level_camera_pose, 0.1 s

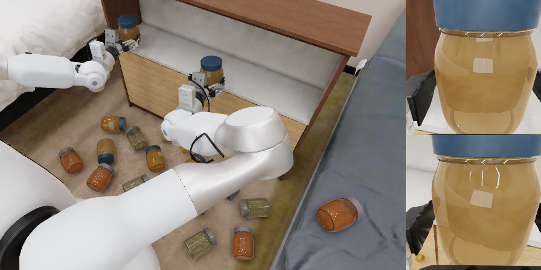R 56 656 772, 36 14 92, 93 -12 -35, 87. L -286 660 1041, 32 2 95, 95 1 -32, 86. Camera 1171, 2 80 61, 100 -3 0
R514664443536514592593488465087 L428665510532502595595501468086

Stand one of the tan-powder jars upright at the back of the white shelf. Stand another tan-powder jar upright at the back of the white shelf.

R517665451537506593593495464066 L430665518531501595595501469066
